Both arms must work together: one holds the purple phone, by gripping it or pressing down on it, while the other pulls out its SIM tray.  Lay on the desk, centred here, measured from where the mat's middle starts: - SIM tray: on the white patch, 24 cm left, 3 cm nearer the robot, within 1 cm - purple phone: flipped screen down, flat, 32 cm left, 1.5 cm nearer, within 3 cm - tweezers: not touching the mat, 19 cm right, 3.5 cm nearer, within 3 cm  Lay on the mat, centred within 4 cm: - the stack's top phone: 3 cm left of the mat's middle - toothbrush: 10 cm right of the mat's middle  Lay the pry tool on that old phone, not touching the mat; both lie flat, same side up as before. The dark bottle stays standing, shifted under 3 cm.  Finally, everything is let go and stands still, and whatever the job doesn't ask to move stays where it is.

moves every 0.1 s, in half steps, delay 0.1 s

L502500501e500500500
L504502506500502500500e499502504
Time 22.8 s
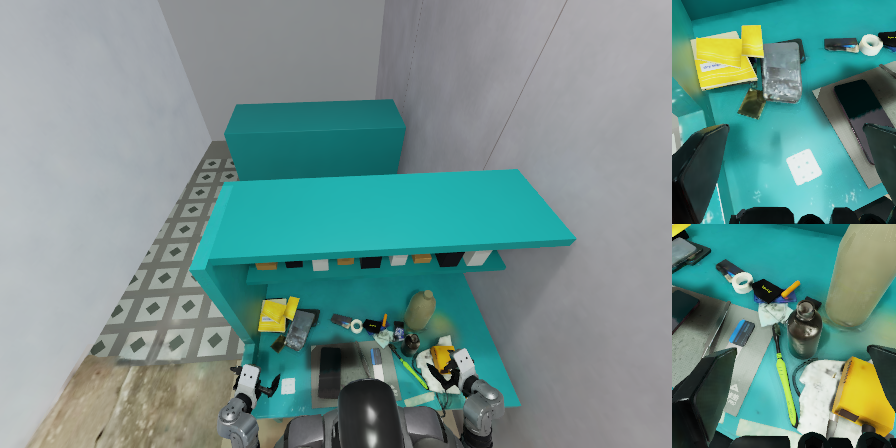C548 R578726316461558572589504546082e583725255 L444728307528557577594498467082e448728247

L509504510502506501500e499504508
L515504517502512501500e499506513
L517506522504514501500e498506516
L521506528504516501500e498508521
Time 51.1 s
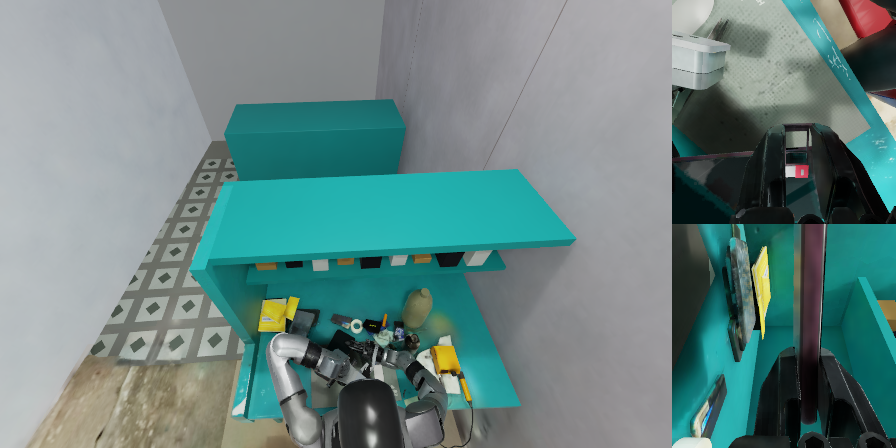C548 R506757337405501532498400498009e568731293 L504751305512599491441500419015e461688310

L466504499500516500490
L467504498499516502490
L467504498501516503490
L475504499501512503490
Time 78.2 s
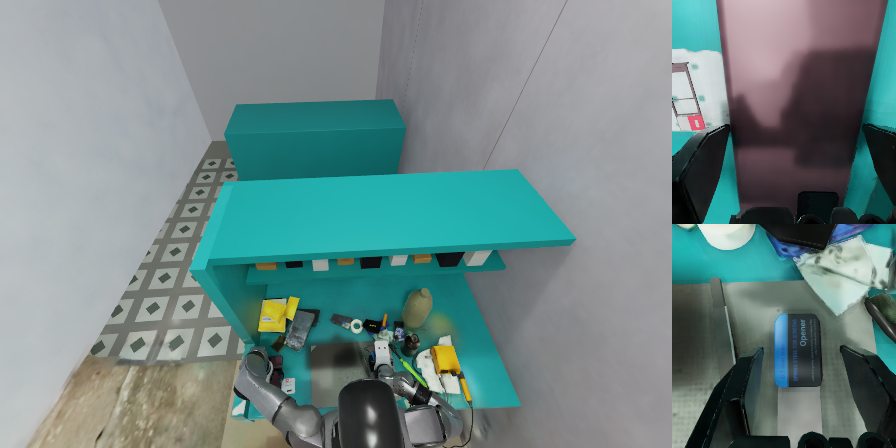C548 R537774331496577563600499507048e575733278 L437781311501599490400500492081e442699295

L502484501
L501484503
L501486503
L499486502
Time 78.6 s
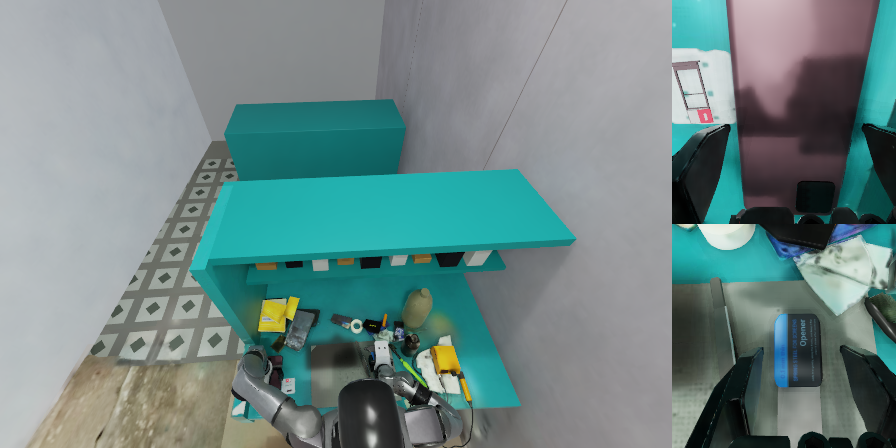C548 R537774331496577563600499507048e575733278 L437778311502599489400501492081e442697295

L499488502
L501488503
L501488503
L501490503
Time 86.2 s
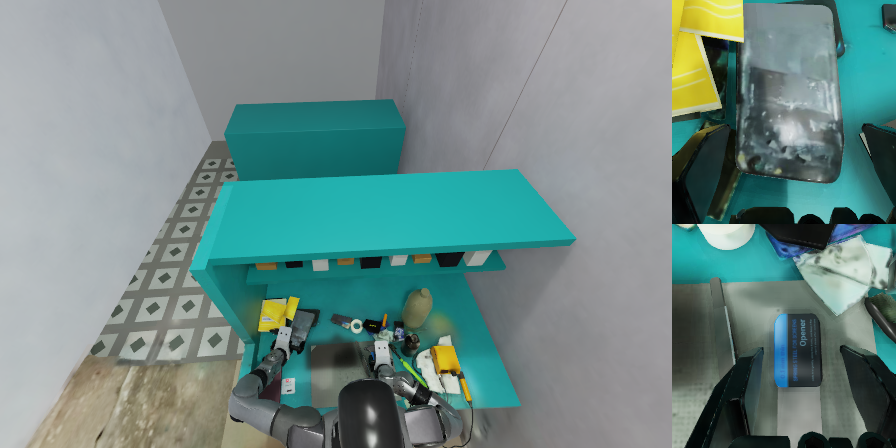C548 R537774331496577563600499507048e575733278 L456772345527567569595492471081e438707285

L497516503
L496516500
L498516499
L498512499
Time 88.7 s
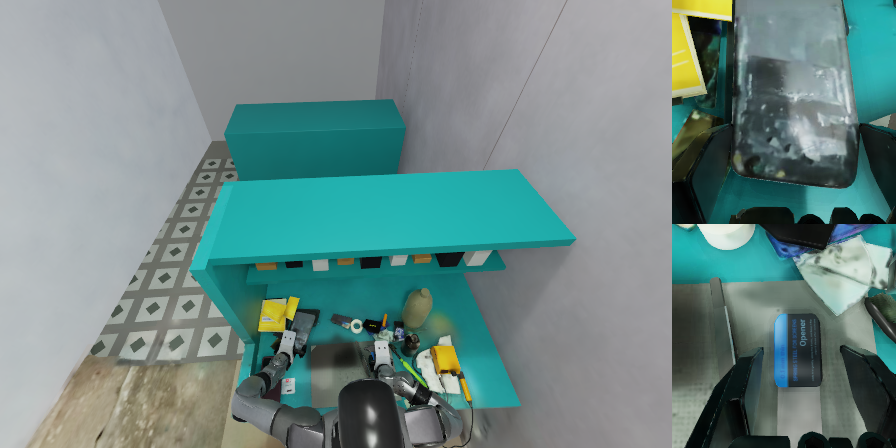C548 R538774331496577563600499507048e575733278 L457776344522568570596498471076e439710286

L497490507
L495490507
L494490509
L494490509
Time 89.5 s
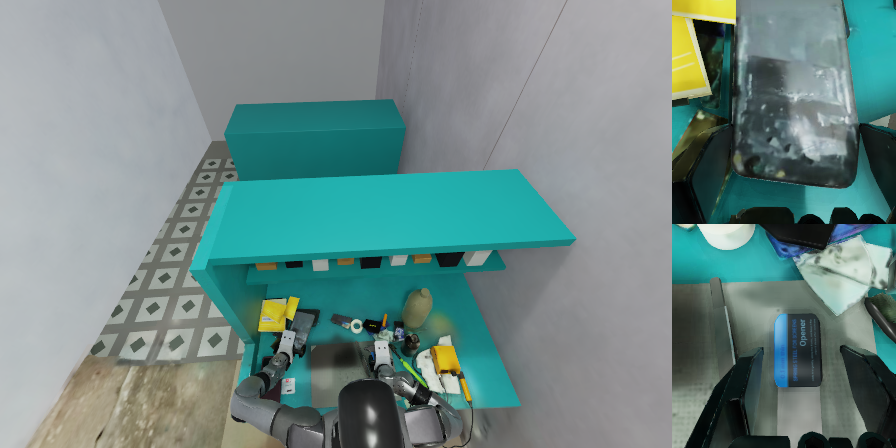C548 R538774331496577563600499507048e575733278 L457775344522568570596499472076e439709285

hold
hold
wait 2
L509490488
L515482478
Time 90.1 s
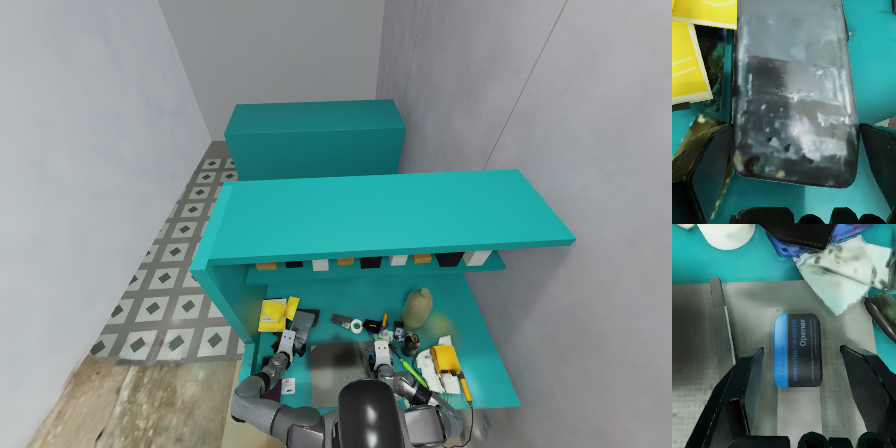C548 R538774331496577563600499507048e575733278 L457774344522567571596499472076e438709285

L522474472
L527476470
L539468462498504499490
L550464451
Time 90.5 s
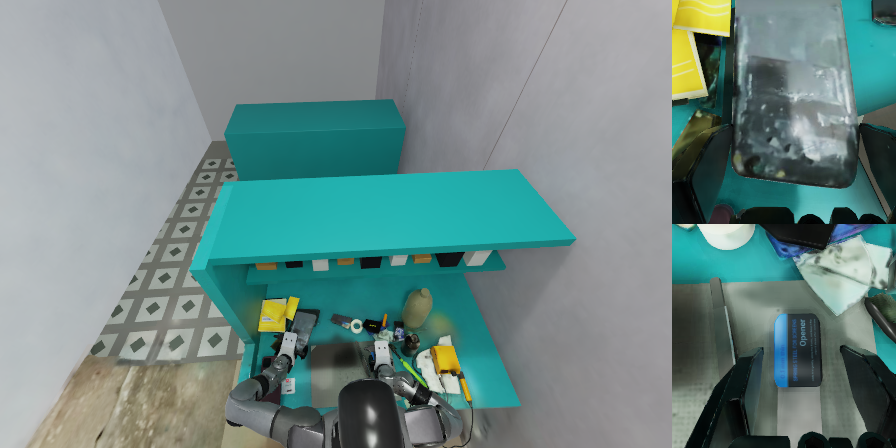C548 R538774331496577563600499507048e575733278 L460769340521566572596499472076e437705282

L562458445498508499490
L570458444496508499490
L555478453498508499490
L543500461496508499490
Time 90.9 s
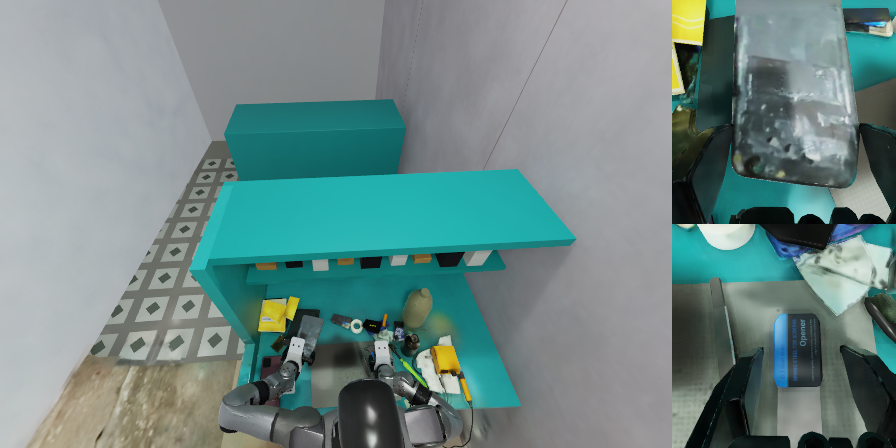C548 R538774331496577563600499507048e575733278 L468761333523566572595499470076e435700279

L528514472497508501490
L527516474498508499490
L528518472496508499490
L530518469496508499490
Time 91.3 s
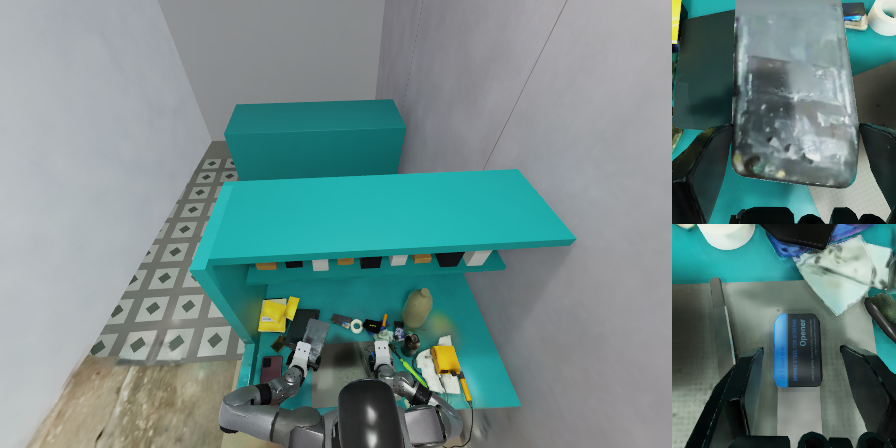C548 R538774331496577563600499507048e575733278 L473762330525566571594500467076e435701279

L532518468496508499490
L532518468496508499490
L532518468496508499490
L530518467497508501490
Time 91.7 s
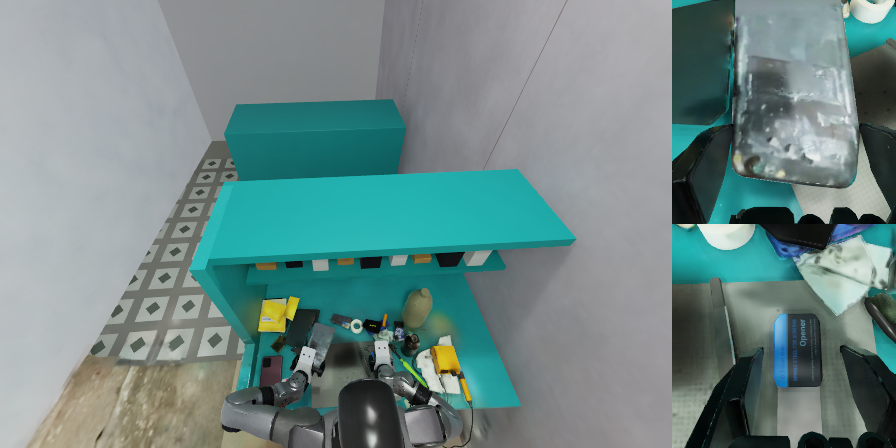C548 R538774331496577563600499507048e575733278 L477764326527566570593500464076e436704280

L533518466496510499490
L525514473496508499490
L524514473496506499490
L527516470496506499490
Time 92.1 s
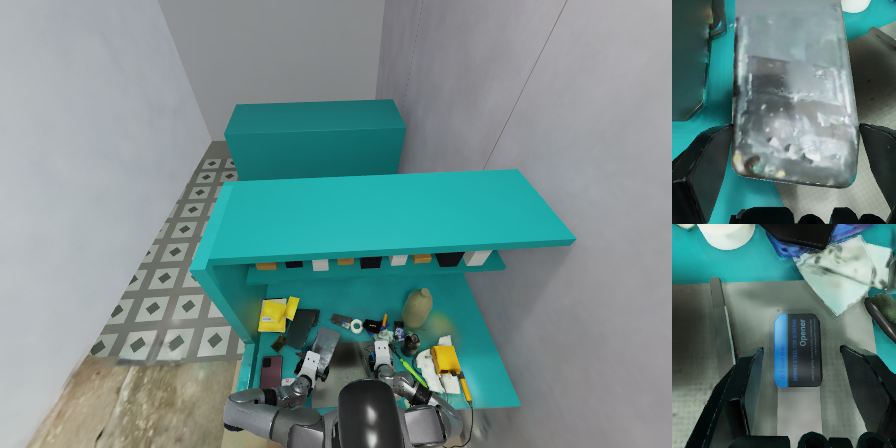C548 R538774331496577563600499507048e575733278 L481766324529566569592501460076e436707281

L532520463496508499490
L534518464496510499490
L533518466496510499490
L531518465496508500490
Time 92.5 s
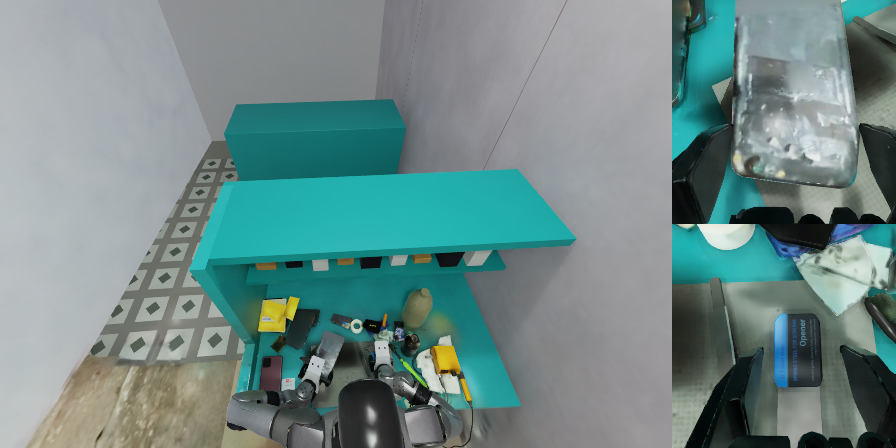C548 R538774331496577563600499507048e575733278 L485768320532566568591500457076e437710281

L530520462496510500490
L528520462496510500490
L521516469496508500490
L520518471496506500490
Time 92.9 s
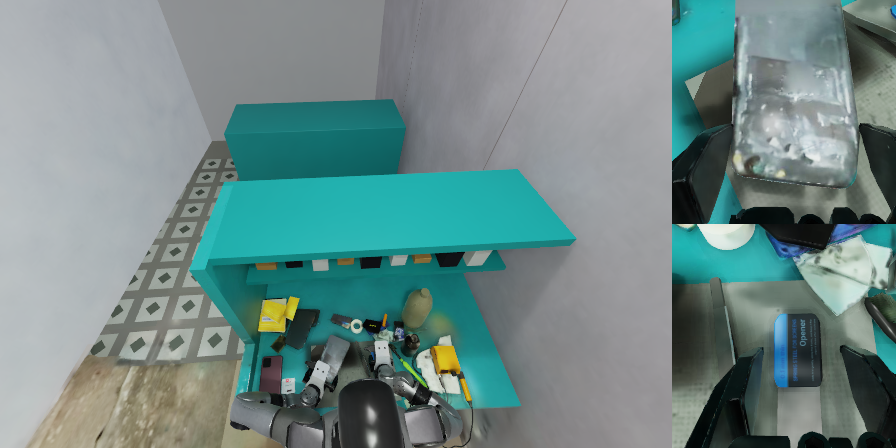C548 R538774331496577563600499507048e575733278 L489770317534565567589501454076e439714282

L521524469496508500490
L527528463494510500490
L525528465496510500490
L520520471496508500490
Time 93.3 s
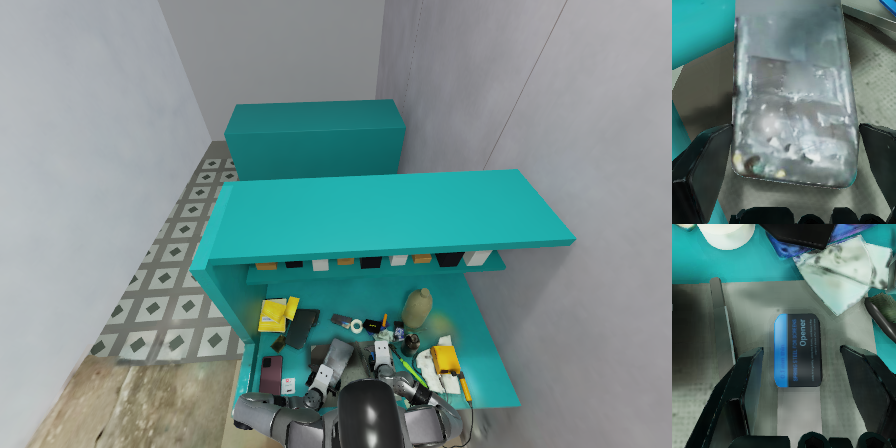C548 R538774331496577563600499507048e575733278 L492773315536566566587501451076e440717282

L515520472496506500490
L517522472496506500490
L517524472494506498490
L511524477496504499490
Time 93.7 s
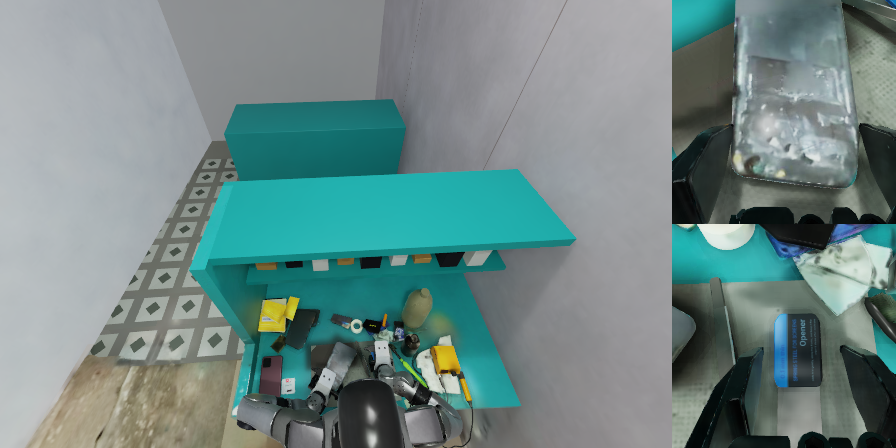C548 R538774331496577563600499507048e575733278 L494776313537566566586501450076e441720282

L508518480494504498490
L511514478494504498490
L510510480494504498490
L510510480494504498490
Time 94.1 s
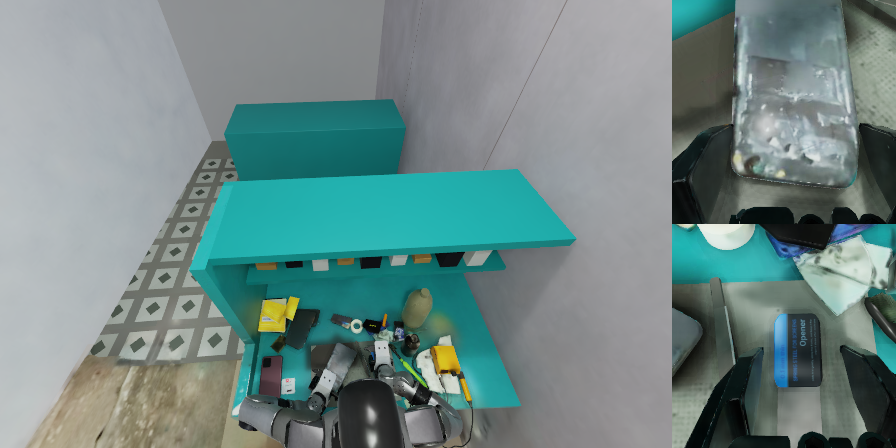C548 R538774331496577563600499507048e575733278 L494778313537566566586502450076e442721282

L511510478494504498490
L511510478494504498490
L511508478494504498490
L511506478494504498490
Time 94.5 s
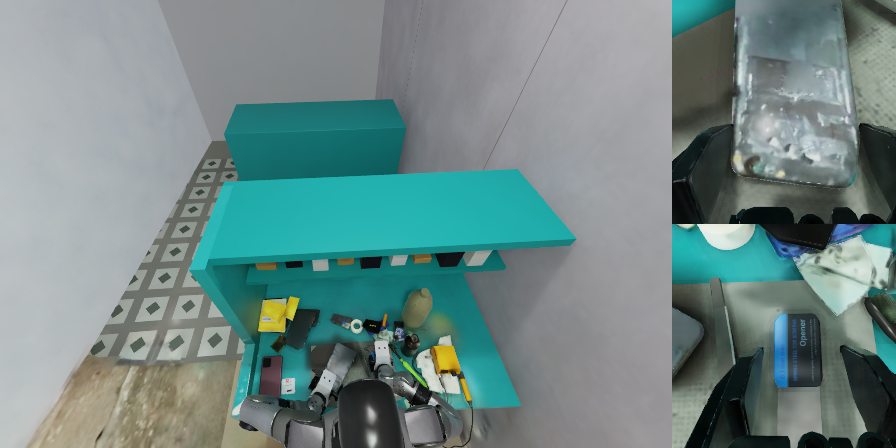C548 R538774331496577563600499507048e575733278 L493779313536566566586502450076e442722282

L513506477494504498514
L513506477494504498506
L509504482494504498500
L503504486
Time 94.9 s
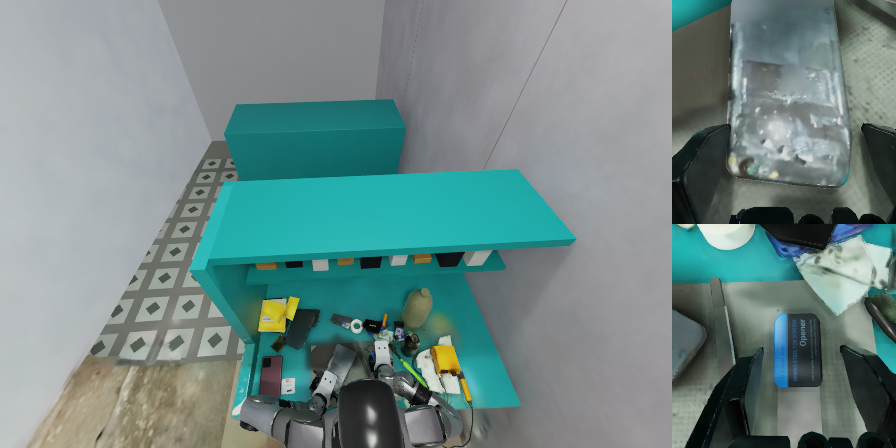C548 R538774331496577563600499507048e575733278 L495779312538566565586501449080e443722282

L499504491
L498504495
L497504497
L497504497
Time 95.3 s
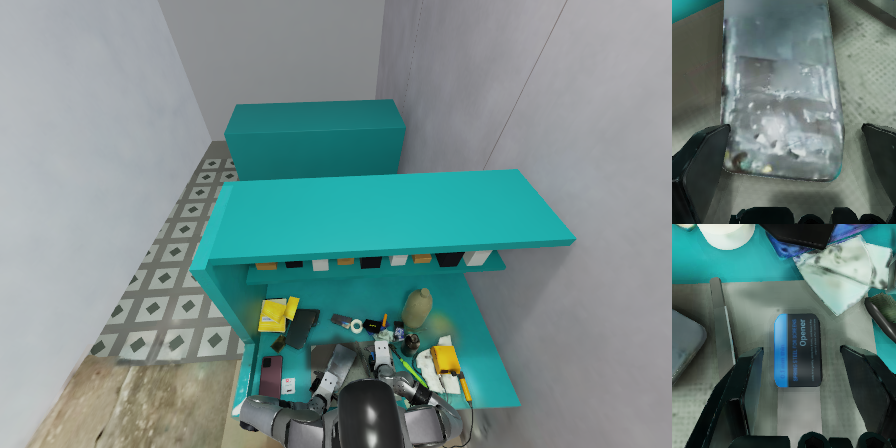C548 R538774331496577563600499507048e575733278 L495779311539566564585500448080e442721282

L497478497
L499452497
L501424503
L506412502
L506440500
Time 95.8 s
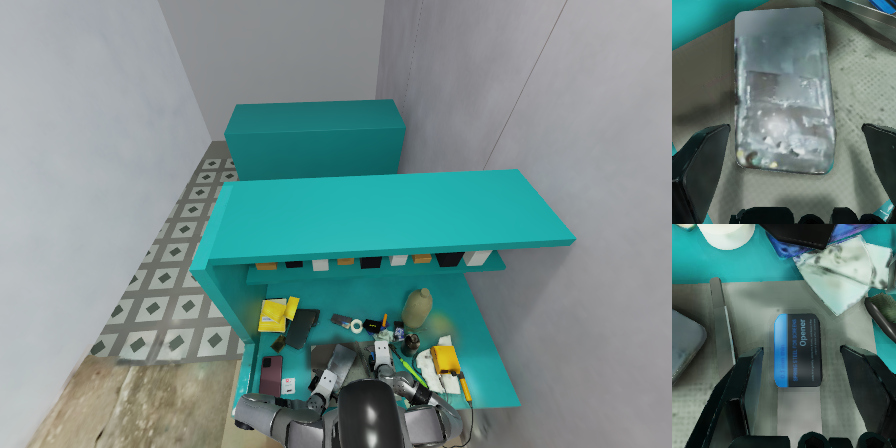C548 R538774331496577563600499507048e575733278 L494771310538567563585501448080e440717282

L507470498
L506490502
L502492505
L502494507
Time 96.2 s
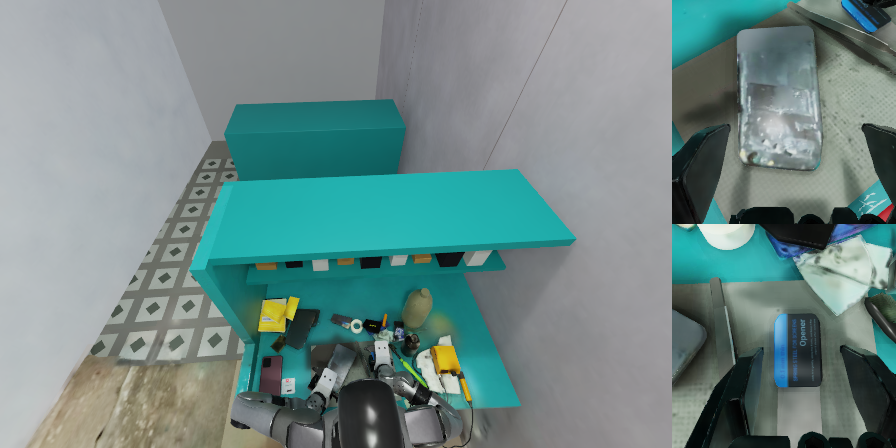C548 R538774331496577563600499507048e575733278 L495766309539568562585500447080e439713282

L502494507
L502496507
L502496505
hold
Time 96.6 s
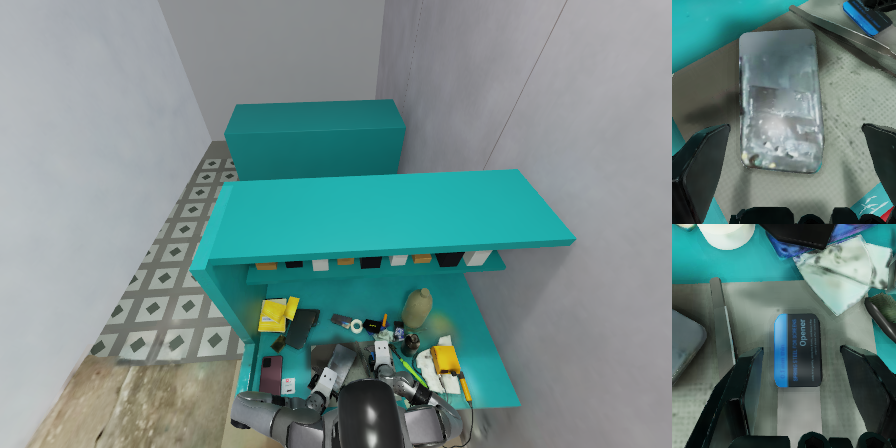C548 R538774331496577563600499507048e575733278 L495766310538567563585500448080e439713282

hold
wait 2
R499510502 L492494503500502500500
R499520502 L482488508500504500500
R501530503 L476482512
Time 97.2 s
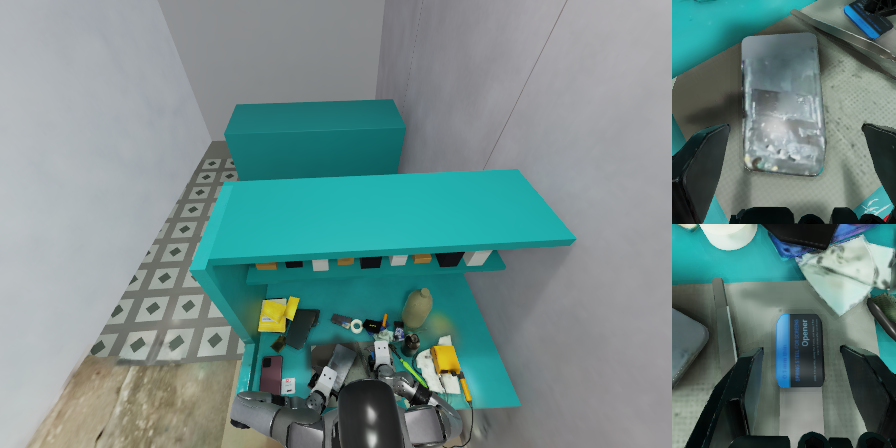C548 R537774331495577563600500508048e575733278 L494765311538567563585501448080e438712282

R503534503 L476482512501504498500
R504524501 L489488506
R504520500 L484488507501504498500
R503518499 L484484509499506497500
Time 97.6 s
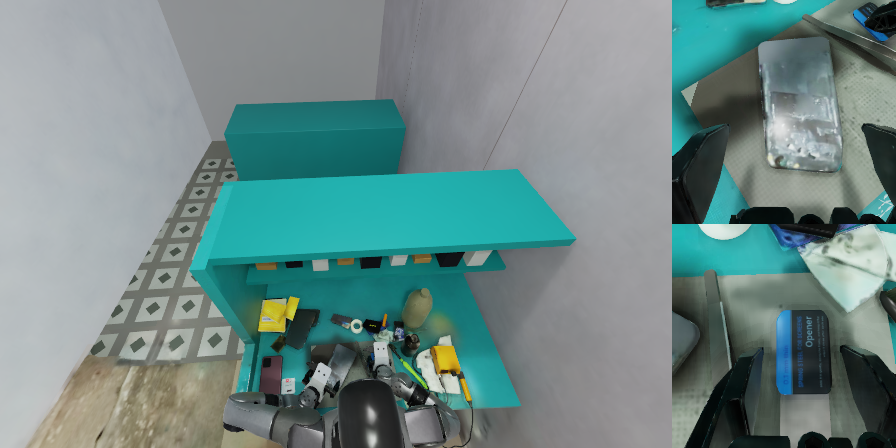C548 R537778331495577563600500507048e574734278 L490762313540567563584501446080e436706280

R503520499 L475480514
R503520499 L479482511499504497500
R504520500 L479482511498504499500
R503518497 L480484512500504500500
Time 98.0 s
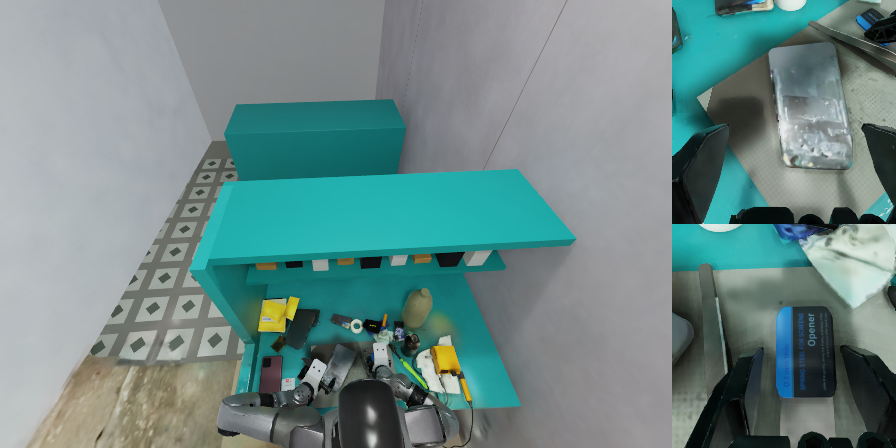C548 R537781332495577563600500507048e573735277 L486759315542567561583500444080e435700277

R505514498 L479484511500504500500
R503510497 L477486510498506499500
R503508497 L473484515
R502508494 L478488513
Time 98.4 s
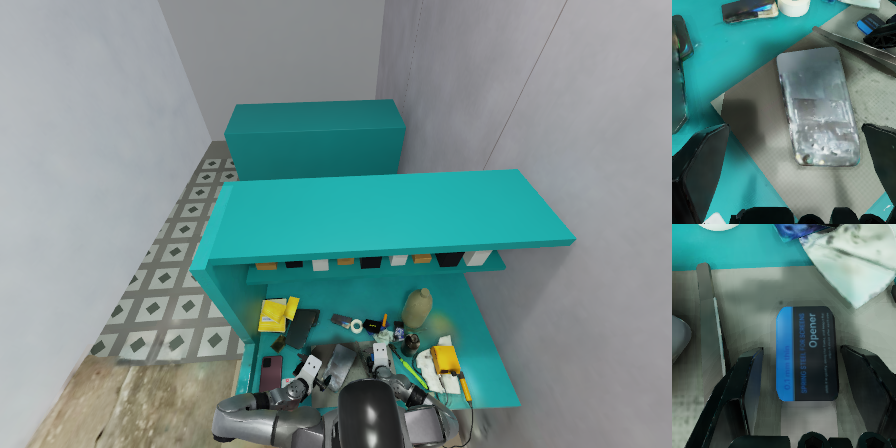C548 R537781332495577564600501507048e573735277 L483756316544567560581499441080e434695274

R504508495499500497478 L477490510500502500500
R504508495499500497478 L474488511501504503500
R509510495498502495487 L470484516
R508508497498502495490 L475486514502502501500
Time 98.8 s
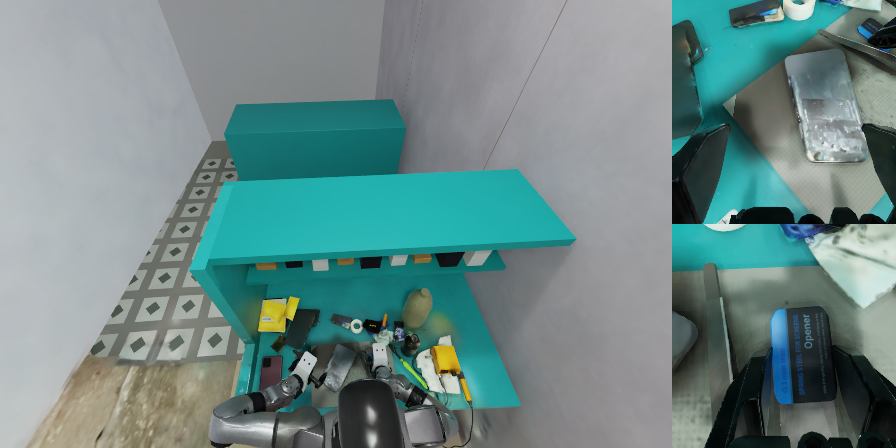C548 R536781332494576564600502508036e573735277 L480753318546567559579499439080e435691272

R508478497498502495490 L457476522500506500500
R508448497498500495490 L438460532500510500500
R508450497 L445466530
R484462502503496508490 L466484517
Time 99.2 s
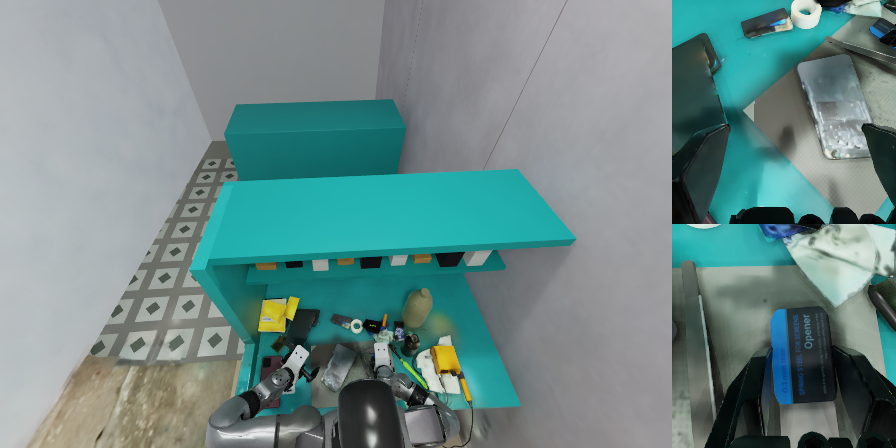C548 R539778331500578563600495506036e574734277 L473748321549566556576499435080e435687268

R486484503502498507490 L484494509
R490488505502500505490 L483494510
R490488503 L481494510
R490488503504498506490 L481492510
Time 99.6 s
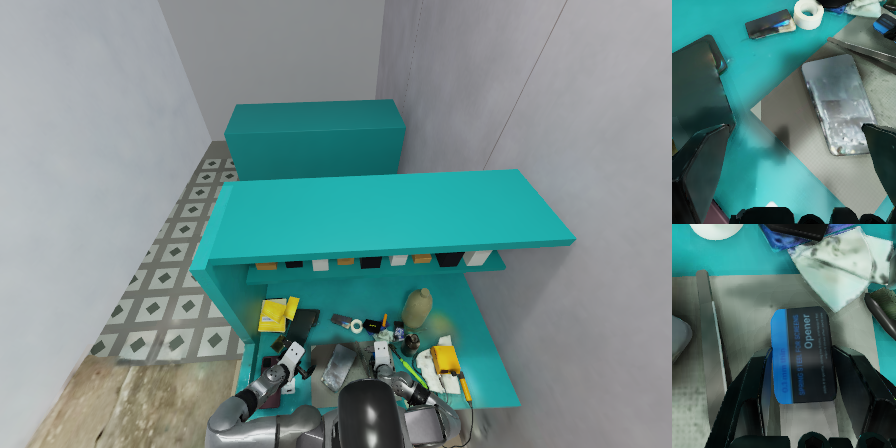C548 R538776331499578563600496506036e574734278 L472747322551567555575498434080e436686267

R490490503502498505490 L483492510501498503500
R495494502 L486494509
L486496507
L486498507
